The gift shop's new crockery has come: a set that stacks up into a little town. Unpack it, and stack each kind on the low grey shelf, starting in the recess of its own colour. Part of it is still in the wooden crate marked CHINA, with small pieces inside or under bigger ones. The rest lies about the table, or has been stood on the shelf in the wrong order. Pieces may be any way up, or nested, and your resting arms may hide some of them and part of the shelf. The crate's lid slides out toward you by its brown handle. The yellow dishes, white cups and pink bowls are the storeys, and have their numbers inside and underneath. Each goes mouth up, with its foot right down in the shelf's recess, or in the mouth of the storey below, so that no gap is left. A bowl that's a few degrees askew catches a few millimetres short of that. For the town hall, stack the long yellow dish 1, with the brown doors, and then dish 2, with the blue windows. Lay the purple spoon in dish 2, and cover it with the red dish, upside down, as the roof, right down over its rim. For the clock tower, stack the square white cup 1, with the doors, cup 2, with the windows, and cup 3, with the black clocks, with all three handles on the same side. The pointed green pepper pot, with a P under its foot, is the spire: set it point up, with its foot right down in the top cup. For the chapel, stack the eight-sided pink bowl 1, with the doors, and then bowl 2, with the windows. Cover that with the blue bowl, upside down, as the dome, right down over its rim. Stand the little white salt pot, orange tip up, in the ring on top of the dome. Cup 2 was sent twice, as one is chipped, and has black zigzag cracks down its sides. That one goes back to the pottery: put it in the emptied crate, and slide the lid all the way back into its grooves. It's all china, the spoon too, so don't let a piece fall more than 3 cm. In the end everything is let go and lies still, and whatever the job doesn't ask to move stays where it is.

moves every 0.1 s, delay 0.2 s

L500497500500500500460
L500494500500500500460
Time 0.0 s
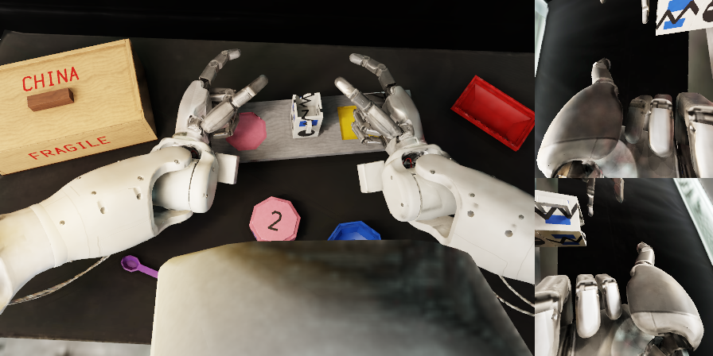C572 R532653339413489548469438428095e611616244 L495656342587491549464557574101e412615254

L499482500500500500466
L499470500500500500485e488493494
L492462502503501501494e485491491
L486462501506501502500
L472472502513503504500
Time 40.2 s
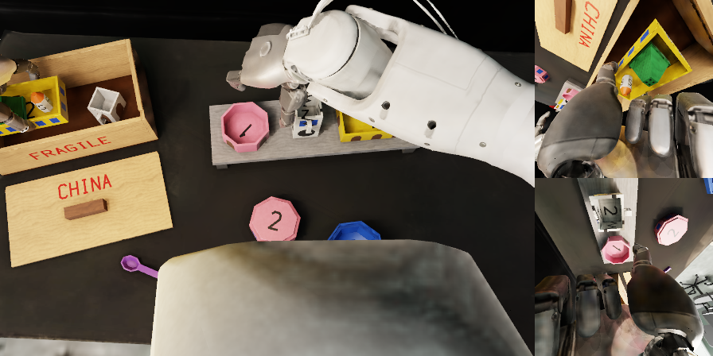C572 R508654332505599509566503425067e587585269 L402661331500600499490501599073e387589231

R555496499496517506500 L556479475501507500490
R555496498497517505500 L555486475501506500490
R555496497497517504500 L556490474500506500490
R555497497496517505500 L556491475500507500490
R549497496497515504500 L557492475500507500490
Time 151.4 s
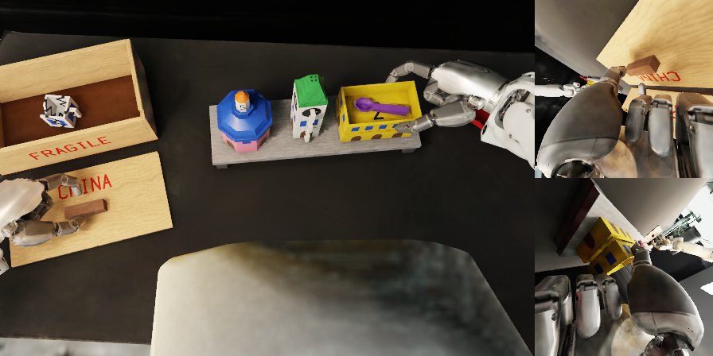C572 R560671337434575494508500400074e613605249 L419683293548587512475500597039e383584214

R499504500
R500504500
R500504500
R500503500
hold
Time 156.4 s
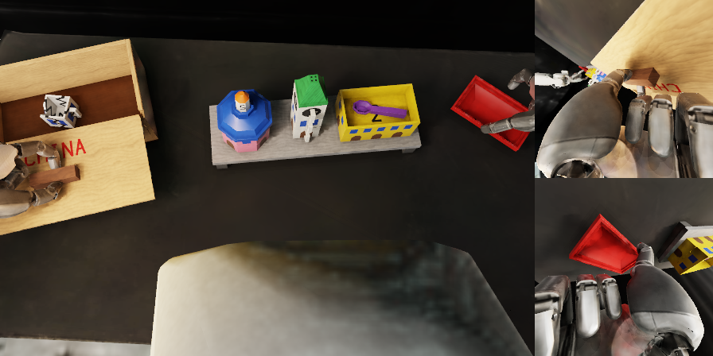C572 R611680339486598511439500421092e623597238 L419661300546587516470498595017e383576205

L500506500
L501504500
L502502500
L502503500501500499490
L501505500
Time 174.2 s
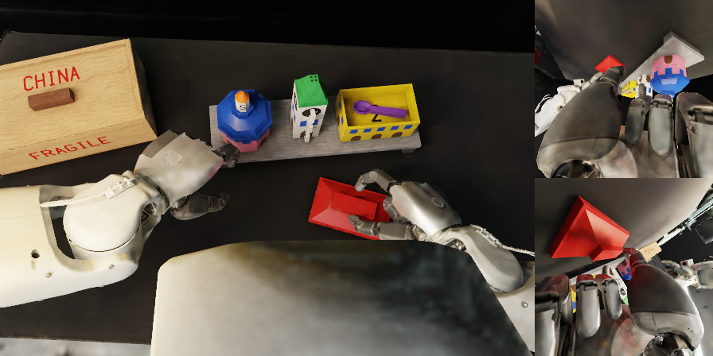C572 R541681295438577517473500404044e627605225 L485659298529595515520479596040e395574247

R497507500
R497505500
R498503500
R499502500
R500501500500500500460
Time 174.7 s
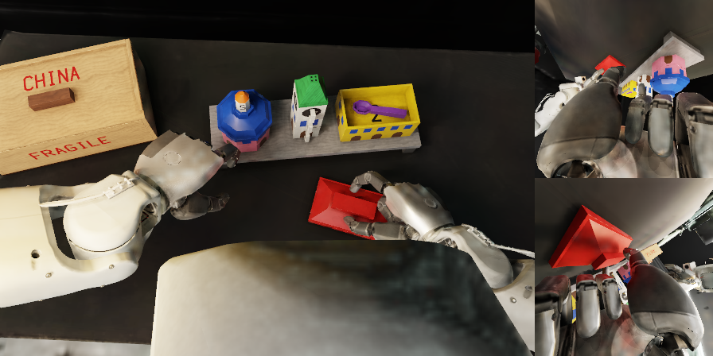C572 R540684295438577517473499404044e625607227 L485659298529595515520479596040e395574247

R500500500500500500460
R500500500500500500477
R500500500500500500477
R500500500500500500477
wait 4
R500497500
R500494500
R500483500
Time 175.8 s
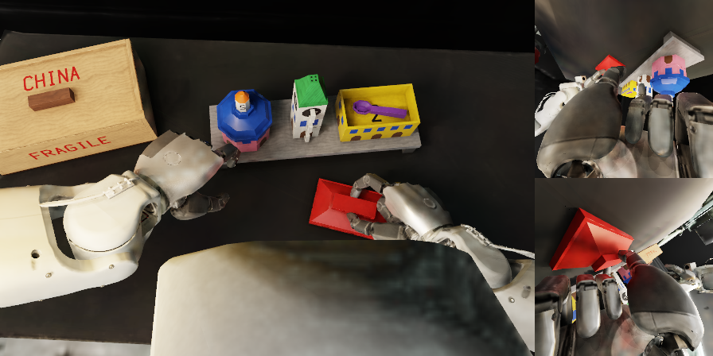C572 R540684295438577517473499404026e626607226 L485659298529595515520479596040e395574247

R500472500
R504464505501499500490
R508459509501498500490
R515456523500495500490
R521455536500492500490
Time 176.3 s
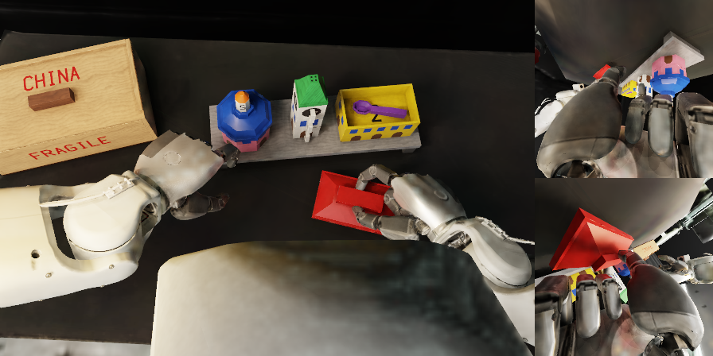C572 R541669297438577516475500403026e628601224 L485659298529595515520479596040e395574247

R517463545501490500490
R511472547500489500490
R504481548500488501490
R502488549501488501490
R500494543500490500490
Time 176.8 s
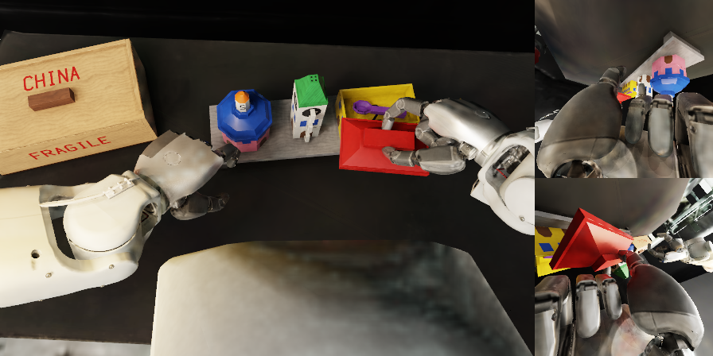C572 R549652320436577504493500400026e627596230 L485659298529595515520479596040e395574247

R501496538500491500490
R501509524500494501490
R500520512500497501490
R500519504
R499511501
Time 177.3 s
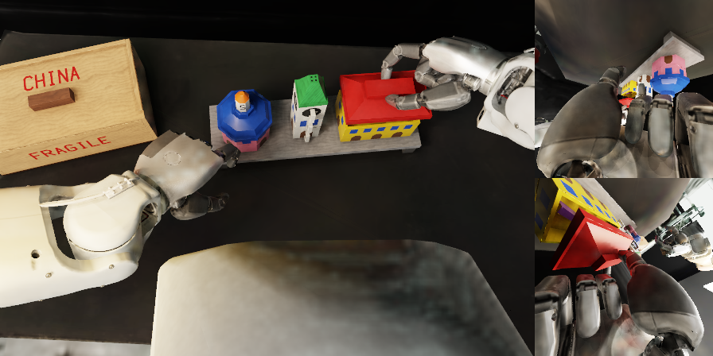C572 R550655336435576495507500400026e618599245 L485659298529595515520479596040e395574247

R500505500
hold
hold
hold
R500502500500500499490
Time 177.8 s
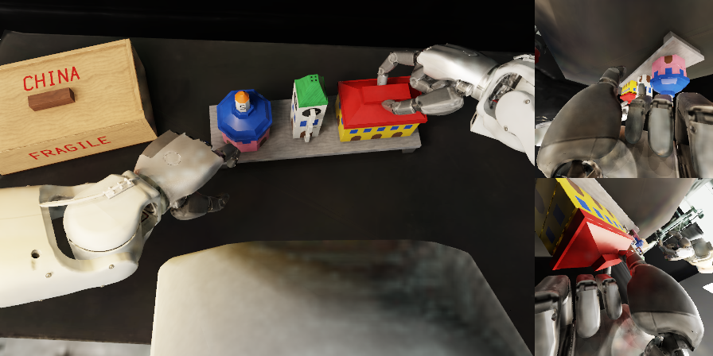C572 R550658336435576495507500400026e616601246 L485659298529595515520479596040e395574247

R500505501
R500506501
R500505500
R500504499
R500504499
R500505500
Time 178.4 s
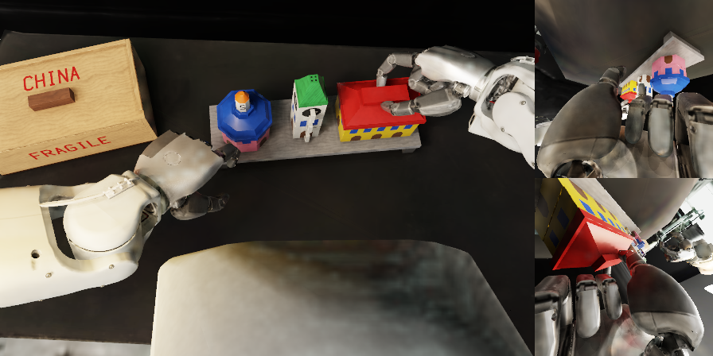C572 R550660336436577495507500400026e616601247 L485659298529595515520479596040e395574247

R500505500
R499503500
hold
hold
hold
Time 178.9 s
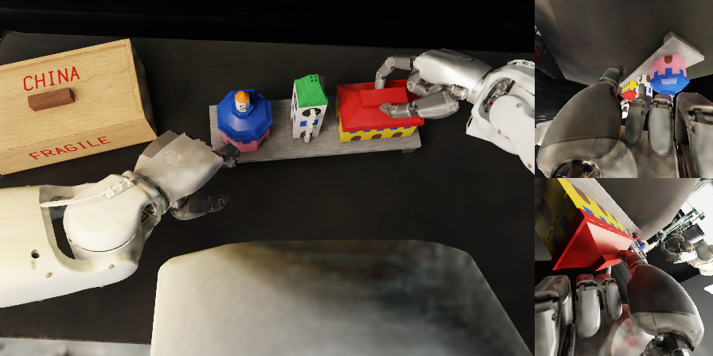C572 R550662336436576495507500400026e615602247 L485659298529595515520479596040e395574247

hold
R500500500499500499520
R500500500499500499520
R501500500500500500517
hold
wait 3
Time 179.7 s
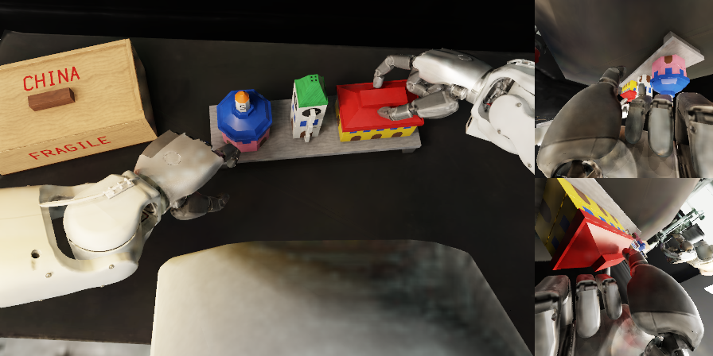C572 R550662336436577495507499400039e616601247 L485659298529595515520479596040e395574247

R501496500
R503491500
R505483495
R505478489
R504478482
R501480477
R501487483
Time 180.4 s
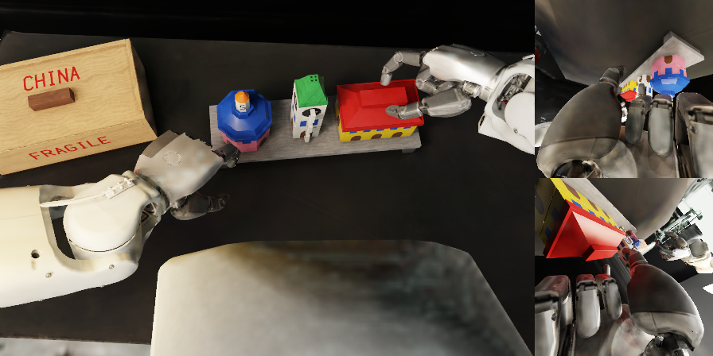C572 R551653332436577495507499400039e620598243 L485659298529595515520479596040e395574247

R501492490
R500496496
R501499499
hold
hold
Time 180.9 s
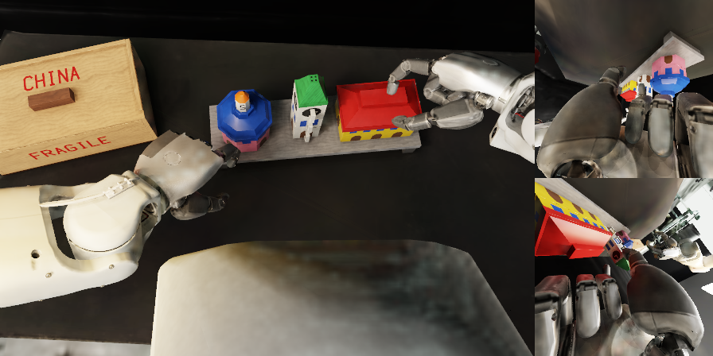C572 R551649326436577495507499400040e624596237 L485659298529595515520479596040e395574247

hold
hold
hold
hold
hold
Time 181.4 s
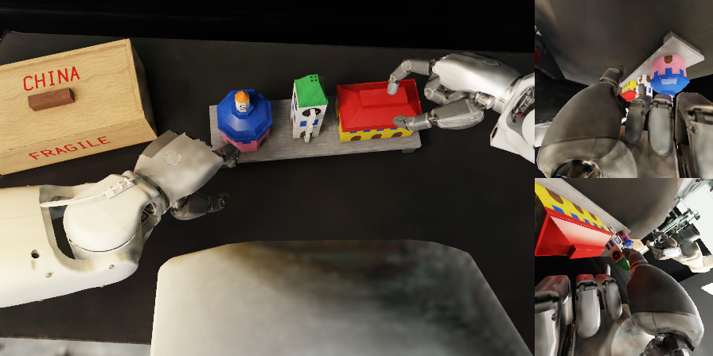C572 R552649326436577495507499400040e624596237 L485659298529595515520479596040e395574247

hold
hold
hold
hold
hold
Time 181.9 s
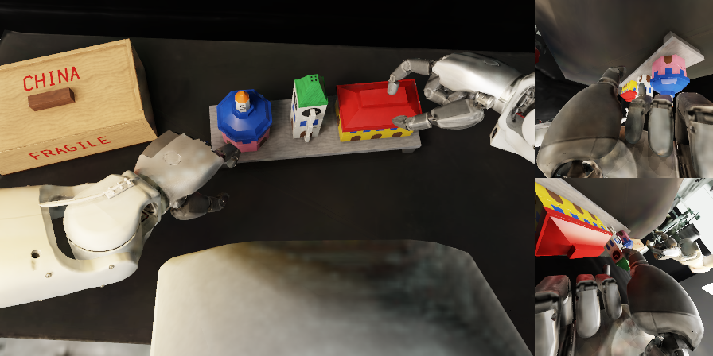C572 R552649326436577495507499400040e624596237 L485659298529595515520479596040e395574247

hold
hold
hold
hold
hold
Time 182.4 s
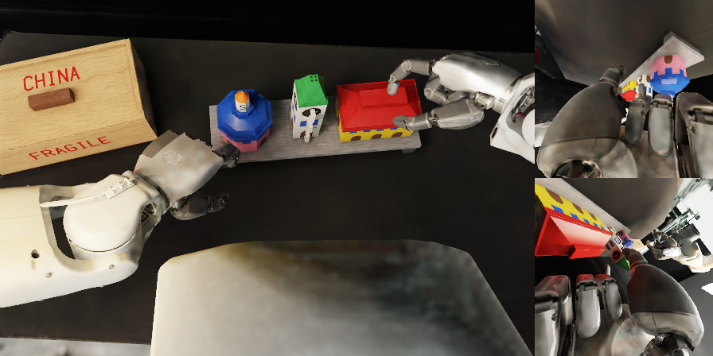C572 R552649326436577495507499400040e624596237 L485659298529595515520479596040e395574247

done
